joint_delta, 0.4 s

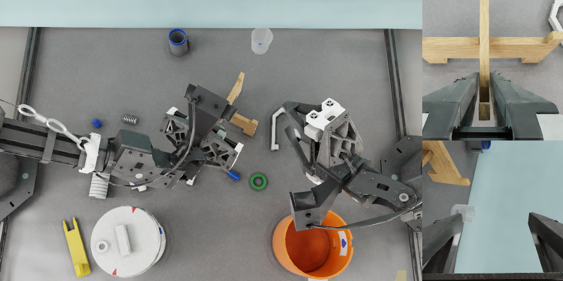R joints 25 -17 45 -74 62 22, 56 -131 243, 67 61 -43, 38 22 90, 55. L joints -4 20 14 57 51 -101, 99 -13 92, 63 -33 -70, -47 -88 -1, 7. Camera -145 -12 810, 28 1 -96, 2 -100 0

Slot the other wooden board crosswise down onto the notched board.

R500500500500500500499 L500507504508494488493
